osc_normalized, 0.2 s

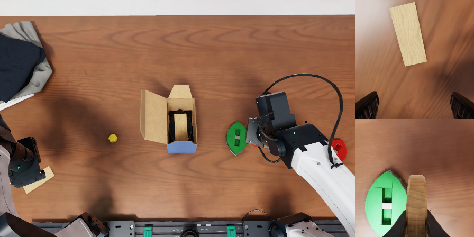R 281 -203 96, 41 -7 -91, -15 -99 1, 16. L 175 416 105, -3 16 -99, 92 40 4, 64. Camera 61 32 795, 34 0 -94, 0 -100 0

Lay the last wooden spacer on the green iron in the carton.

[0.000, 0.000, 0.000, 0.000, 0.000, 0.000, 1.00, -0.025, 0.064, -0.039, 0.006, 0.006, 0.080, -0.34]
